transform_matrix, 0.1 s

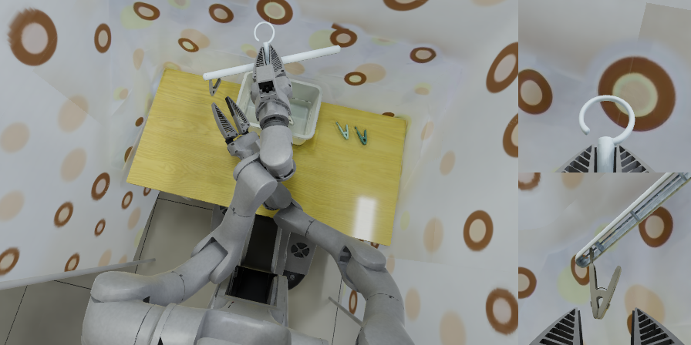R 550 205 267, 70 66 28, 71 -59 -38, 43. L 666 92 397, 93 26 -24, 31 -93 20, 14. Camera 177 7 1087, 22 5 -97, 21 -98 0
right matrix: 0.084 0.711 0.698 0.550 -0.460 -0.594 0.660 0.205 0.884 -0.377 0.277 0.267; gripper: 0.043
left matrix: 0.175 0.311 0.934 0.666 0.259 -0.930 0.261 0.092 0.950 0.196 -0.243 0.397; gripper: 0.014

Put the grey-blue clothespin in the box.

right matrix: 0.065 0.689 0.722 0.553 -0.458 -0.622 0.634 0.208 0.886 -0.372 0.275 0.271; gripper: 0.045
left matrix: 0.176 0.310 0.934 0.666 0.260 -0.930 0.260 0.092 0.950 0.197 -0.244 0.397; gripper: 0.000
